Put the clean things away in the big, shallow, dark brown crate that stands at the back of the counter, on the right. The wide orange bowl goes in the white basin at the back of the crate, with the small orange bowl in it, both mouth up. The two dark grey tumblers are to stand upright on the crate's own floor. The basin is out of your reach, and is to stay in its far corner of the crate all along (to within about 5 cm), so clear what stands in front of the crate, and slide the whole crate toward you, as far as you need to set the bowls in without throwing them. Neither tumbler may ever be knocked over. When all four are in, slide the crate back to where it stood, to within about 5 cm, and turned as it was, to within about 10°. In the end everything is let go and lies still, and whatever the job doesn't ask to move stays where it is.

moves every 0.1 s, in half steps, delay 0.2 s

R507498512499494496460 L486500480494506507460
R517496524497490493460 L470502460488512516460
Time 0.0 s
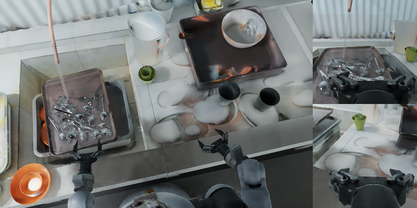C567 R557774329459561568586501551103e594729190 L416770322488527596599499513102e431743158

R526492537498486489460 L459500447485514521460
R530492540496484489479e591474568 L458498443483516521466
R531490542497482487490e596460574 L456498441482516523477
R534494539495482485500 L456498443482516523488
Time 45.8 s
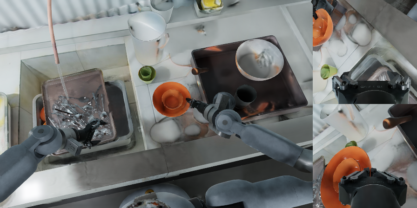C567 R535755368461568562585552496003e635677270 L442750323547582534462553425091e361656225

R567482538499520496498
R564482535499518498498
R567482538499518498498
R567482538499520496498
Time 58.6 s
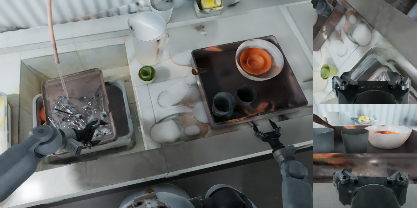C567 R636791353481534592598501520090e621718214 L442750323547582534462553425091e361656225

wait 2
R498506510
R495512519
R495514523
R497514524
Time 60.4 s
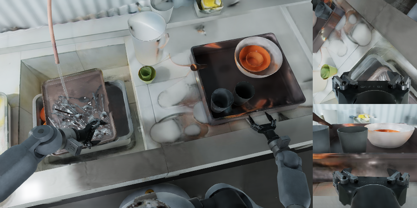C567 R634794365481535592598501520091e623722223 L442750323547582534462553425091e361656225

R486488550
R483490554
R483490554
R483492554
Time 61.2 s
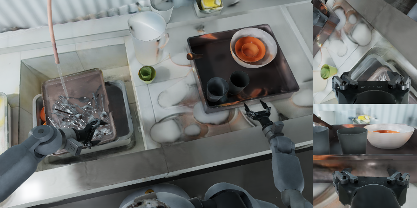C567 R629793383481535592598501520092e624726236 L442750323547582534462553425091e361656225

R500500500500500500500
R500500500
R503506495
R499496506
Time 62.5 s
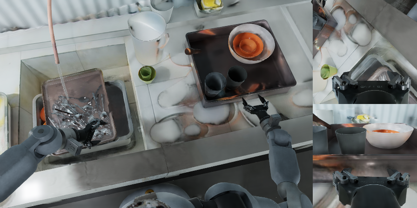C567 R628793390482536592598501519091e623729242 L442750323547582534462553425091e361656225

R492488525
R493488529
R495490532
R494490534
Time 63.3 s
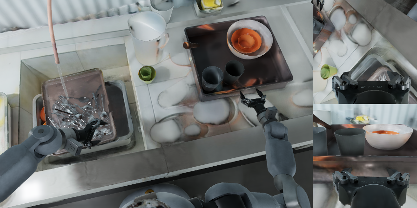C567 R626792400483536592598500518092e621731249 L442750323547582534462553425091e361656225

R490492535
R490492535
R490492535
R490492535
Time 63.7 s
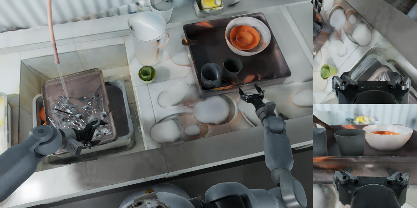C567 R624791406483535592598500519092e620733255 L442750323547582534462553425091e361656225

R490492533
R490492533502498500500
R490494533
R490494533
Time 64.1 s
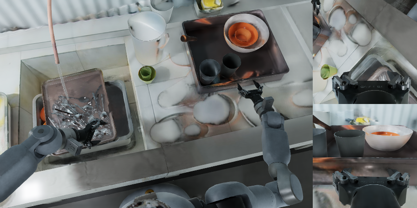C567 R623790412483535592598500519092e618734260 L442750323547582534462553425091e361656225

R489496530
R492496519
R492498515
R494498517
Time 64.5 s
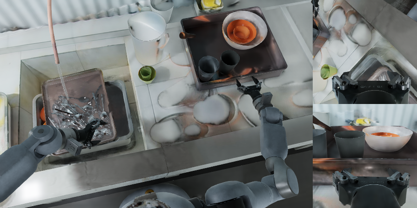C567 R622790418482535592598499519092e616735266 L442750323547582534462553425091e361656225

R495498513
R497488495
R500478482
R501480486
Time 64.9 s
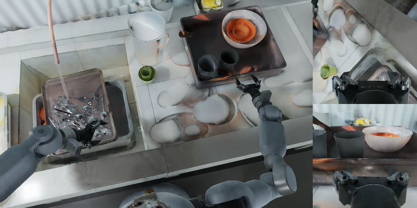C567 R621790420482535592598500519092e616735268 L442750323547582534462553425091e361656225

R499488498
R498496501
hold
hold
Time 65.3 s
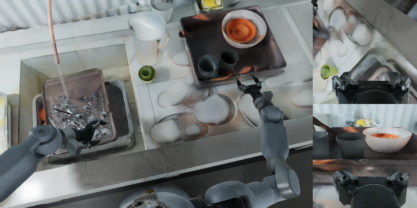C567 R622787418482535592598500520091e617734265 L442750323547582534462553425091e361656225

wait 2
R505488481
R511480463
R514470456
R512464458
R510442455
R511428453
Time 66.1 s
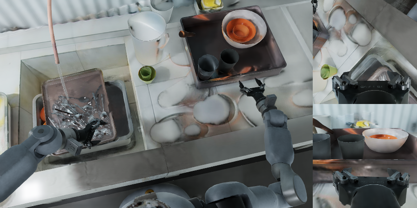C567 R624783411482535592598500519091e621730258 L442750323547582534462553425091e361656225

R510420455
R508424457
R504454474
R497482493
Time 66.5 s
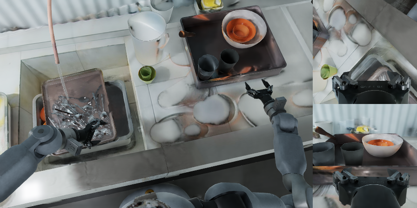C567 R626772403482535592598500519091e626724248 L442750323547582534462553425091e361656225

hold
hold
hold
hold
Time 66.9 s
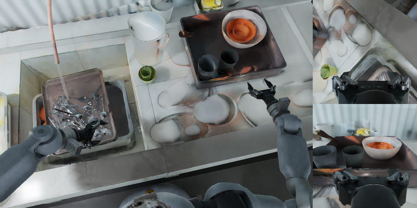C567 R627766400482534592598500519091e627721244 L442750323547582534462553425091e361656225

hold
hold
hold
hold
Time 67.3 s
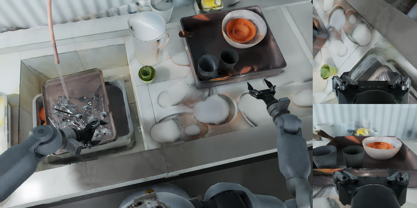C567 R627766400482534592598500519091e627721244 L442750323547582534462553425091e361656225

hold
hold
hold
hold
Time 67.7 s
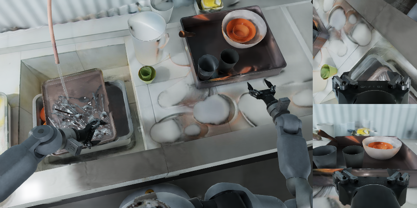C567 R627766400482534592598500519091e627721244 L442750323547582534462553425091e361656225

hold
hold
hold
hold
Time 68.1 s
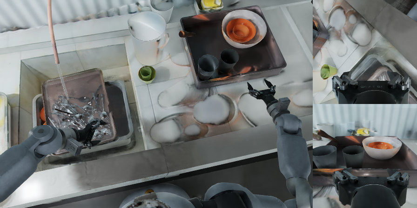C567 R627766400482534592598500519091e627721244 L442750323547582534462553425091e361656225

done
